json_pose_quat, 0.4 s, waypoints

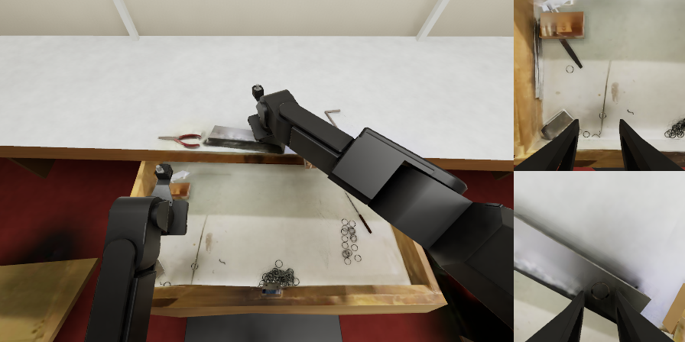R 637 -1 184, 28 10 -95, 37 -93 1, 31. L 383 213 196, 26 0 -96, 0 -100 0, 41. Base. Camera 219 24 710, 49 0 -87, 0 -100 0
{"right": {"position": [0.637, -0.001, 0.184], "rotation": [0.025, -0.971, -0.186, -0.150], "gripper": 0.031}, "left": {"position": [0.383, 0.213, 0.196], "rotation": [0.001, -0.991, -0.001, -0.133], "gripper": 0.041}, "base": [0.000, 0.000, 0.000]}

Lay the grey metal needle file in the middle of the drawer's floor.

{"right": {"position": [0.599, -0.018, 0.220], "rotation": [0.026, -0.972, -0.180, -0.145], "gripper": 0.032}, "left": {"gripper": 0.040}, "base": [0.000, 0.000, 0.003]}
